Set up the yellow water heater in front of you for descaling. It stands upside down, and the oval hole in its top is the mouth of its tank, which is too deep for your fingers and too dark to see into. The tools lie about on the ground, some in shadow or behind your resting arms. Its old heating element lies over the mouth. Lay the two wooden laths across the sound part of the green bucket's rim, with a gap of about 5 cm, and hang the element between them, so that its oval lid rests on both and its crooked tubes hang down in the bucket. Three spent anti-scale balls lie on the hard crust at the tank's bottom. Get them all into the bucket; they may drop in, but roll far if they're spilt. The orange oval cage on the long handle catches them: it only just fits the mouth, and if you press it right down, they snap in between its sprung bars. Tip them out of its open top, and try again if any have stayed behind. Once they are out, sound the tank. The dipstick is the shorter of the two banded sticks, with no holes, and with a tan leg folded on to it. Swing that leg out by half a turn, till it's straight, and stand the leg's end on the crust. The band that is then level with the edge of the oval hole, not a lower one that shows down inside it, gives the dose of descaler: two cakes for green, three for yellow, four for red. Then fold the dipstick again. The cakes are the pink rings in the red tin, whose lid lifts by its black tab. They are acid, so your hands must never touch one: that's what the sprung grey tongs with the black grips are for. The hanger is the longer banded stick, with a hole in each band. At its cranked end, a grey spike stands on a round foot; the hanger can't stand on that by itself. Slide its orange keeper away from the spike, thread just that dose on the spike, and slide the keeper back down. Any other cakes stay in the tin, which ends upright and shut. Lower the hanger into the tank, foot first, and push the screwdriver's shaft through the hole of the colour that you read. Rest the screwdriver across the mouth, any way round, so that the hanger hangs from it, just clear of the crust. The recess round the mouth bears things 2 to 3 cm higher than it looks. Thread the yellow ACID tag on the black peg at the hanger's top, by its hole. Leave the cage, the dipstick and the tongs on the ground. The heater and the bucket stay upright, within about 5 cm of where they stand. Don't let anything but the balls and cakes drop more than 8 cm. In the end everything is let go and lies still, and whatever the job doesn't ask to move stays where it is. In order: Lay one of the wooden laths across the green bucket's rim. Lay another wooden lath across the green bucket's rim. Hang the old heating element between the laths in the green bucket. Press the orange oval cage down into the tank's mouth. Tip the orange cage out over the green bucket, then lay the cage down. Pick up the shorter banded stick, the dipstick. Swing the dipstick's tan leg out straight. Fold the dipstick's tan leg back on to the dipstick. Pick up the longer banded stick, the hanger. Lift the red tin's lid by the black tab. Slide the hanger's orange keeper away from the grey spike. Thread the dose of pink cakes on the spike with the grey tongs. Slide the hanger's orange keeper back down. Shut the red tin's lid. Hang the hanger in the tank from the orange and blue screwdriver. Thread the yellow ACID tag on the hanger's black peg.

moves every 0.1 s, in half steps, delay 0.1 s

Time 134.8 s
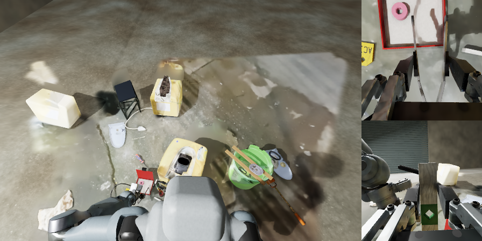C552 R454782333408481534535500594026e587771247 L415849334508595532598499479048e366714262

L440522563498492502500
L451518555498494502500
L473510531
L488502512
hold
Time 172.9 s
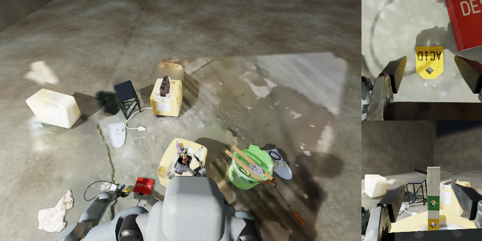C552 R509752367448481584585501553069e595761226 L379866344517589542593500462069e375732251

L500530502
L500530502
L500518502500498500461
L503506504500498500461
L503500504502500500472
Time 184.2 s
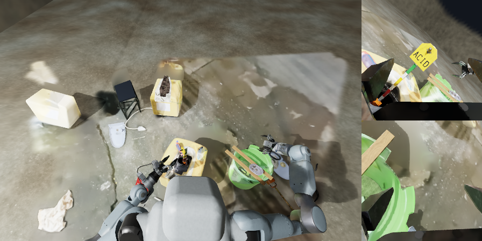C552 R644770404467569564528442577100e637719272 L485747366566498575555433450101e386740233

R567494523487504486500
R567492523485504486500
R569492522485506486500
R540492517493504493500
R512494508
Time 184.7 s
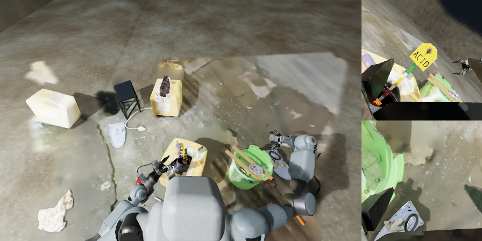C552 R661770409479580556524449583100e634718288 L485747366566498575555433450101e386740233

hold
hold
hold
hold
hold
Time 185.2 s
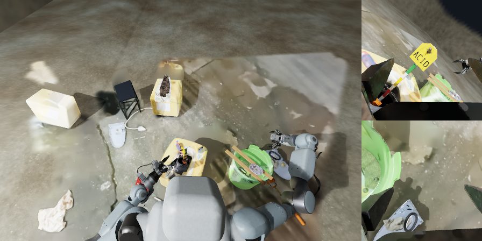C552 R662769410479581556524449583100e634717290 L485747366566498575555433450101e386740233

hold
hold
hold
hold
hold
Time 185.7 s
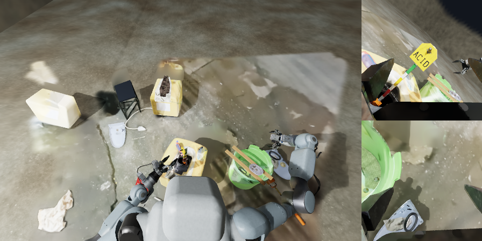C552 R662769410479581555524449583100e634717290 L485747366566498575555433450101e386740233

hold
hold
hold
hold
hold
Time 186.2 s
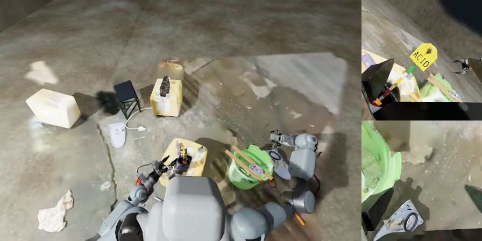C552 R662769410479581555524449583100e634717290 L485747366566498575555433450101e386740233

done
